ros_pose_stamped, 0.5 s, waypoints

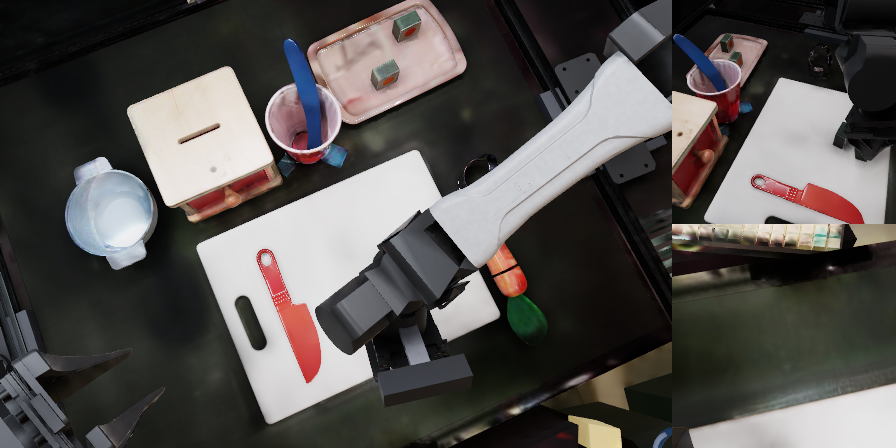R -161 -50 38, -56 14 -82, 20 98 3, 34. L -90 202 246, 30 -82 -49, -94 -35 1, 45. Camera -117 14 735, 17 -8 -98, -40 -92 0
right_pose: {position: {x: -0.1609, y: -0.0498, z: 0.0384}, orientation: {x: -0.090, y: -0.949, z: -0.044, w: 0.297}}
right_gripper: {position: 0.0342}
left_pose: {position: {x: -0.0900, y: 0.2022, z: 0.2458}, orientation: {x: 0.710, y: -0.492, z: 0.412, w: 0.290}}
left_gripper: {position: 0.0446}

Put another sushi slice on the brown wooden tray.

right_pose: {position: {x: -0.1309, y: -0.0830, z: 0.1341}, orientation: {x: -0.207, y: -0.942, z: -0.049, w: 0.261}}
right_gripper: {position: 0.0000}
left_pose: {position: {x: -0.0897, y: 0.2022, z: 0.2459}, orientation: {x: 0.710, y: -0.492, z: 0.412, w: 0.289}}
left_gripper: {position: 0.0444}
